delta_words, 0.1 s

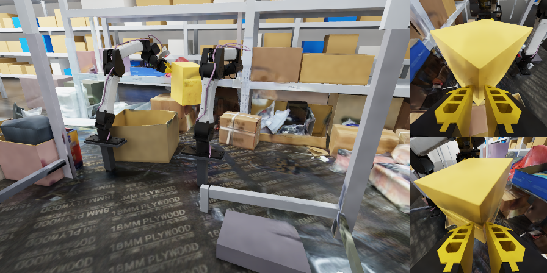R 2 173 1303, -85 30 44, 47 5 88, 18. L -206 152 1388, 85 47 -23, -26 1 -96, 17. Camera 665, 0 38 92, 100 0 0

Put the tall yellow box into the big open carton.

R left 38 up 27 away 8 tipnear 4 ccw 5 tipleft 5 close 2 L left 36 up 2 near 5 tipnear 3 ccw 4 tipleft 1 close 1
